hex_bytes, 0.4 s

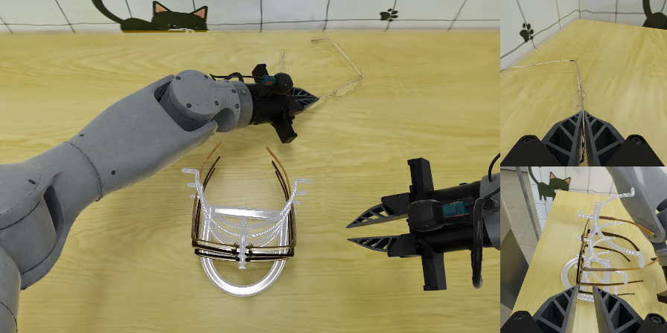R 126 603 124, -77 64 2, -4 -8 100, 13. L 108 818 401, 81 50 31, 37 0 -93, 2. Camera 849, 0 95 32, 100 0 0

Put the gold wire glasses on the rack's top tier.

800800800800800800DBCAA57EA6207D780082EFFF
